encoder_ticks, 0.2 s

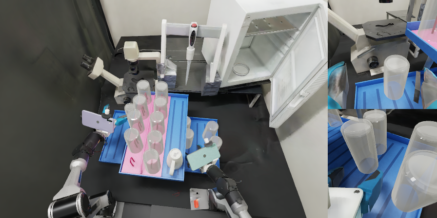R joints 17 29 -4 33 16 101, 235 -167 53, 78 28 -56, 35 -94 1, 79. L joints 19 70 -33 67 -35 83, 436 212 168, 90 -33 -29, -36 -93 -3, 91. Camera -124 -20 993, 56 -1 -83, -4 -100 -1
2240,2373,2006,2425,2229,3199,79,2268,2845,1667,2813,1655,2996,91

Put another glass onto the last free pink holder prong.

2240,2373,2006,2425,2229,3199,80,2267,2846,1666,2806,1655,3003,91
